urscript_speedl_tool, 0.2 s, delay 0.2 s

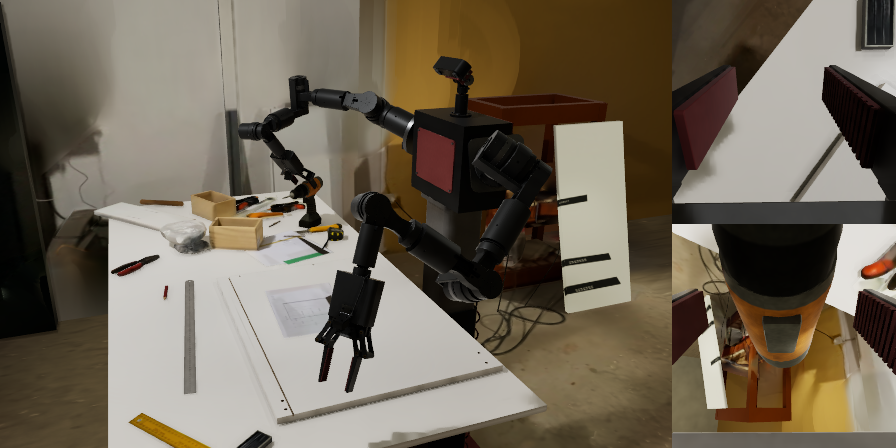R -120 671 2295, 38 72 58, -83 0 56, 85. L 1 704 1007, -23 91 -36, -84 0 54, 54. Camera 851, 0 34 94, 100 0 0

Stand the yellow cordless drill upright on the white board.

speedl(in_tool([0.001, 0.003, 0.025, 0.00, 0.00, 0.00]), a=5) # right
rq_move(0) # right
speedl(in_tool([0.000, 0.000, 0.000, 0.00, 0.00, 0.00]), a=5) # left
rq_move(87) # left
